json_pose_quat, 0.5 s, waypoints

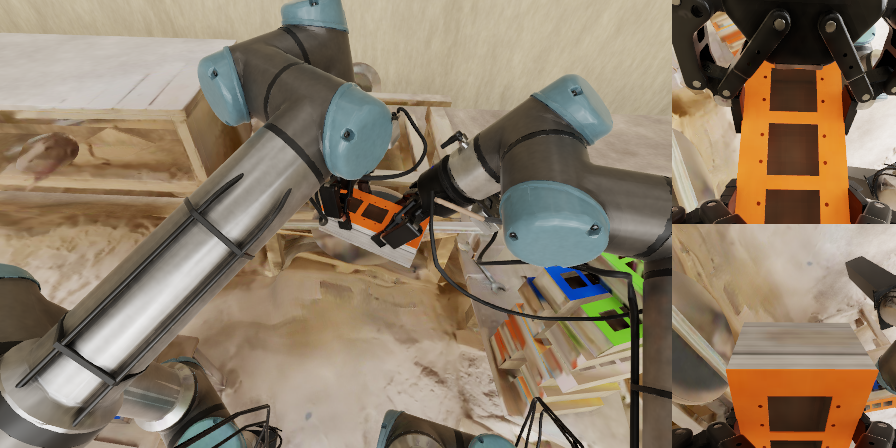R 313 -38 486, 22 51 -83, -91 42 1, 82. L 337 12 489, -12 -23 -97, -91 42 1, 82. Camera -71 37 896, 68 2 -73, 4 -100 1
{"right": {"position": [0.313, -0.038, 0.486], "rotation": [0.241, -0.515, 0.806, 0.163], "gripper": 0.082}, "left": {"position": [0.337, 0.012, 0.489], "rotation": [0.112, 0.536, -0.834, 0.063], "gripper": 0.082}}

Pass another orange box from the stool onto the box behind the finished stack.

{"right": {"rotation": [0.241, -0.514, 0.807, 0.163], "gripper": 0.070}, "left": {"position": [0.337, 0.012, 0.490], "rotation": [0.112, 0.536, -0.834, 0.065], "gripper": 0.088}}
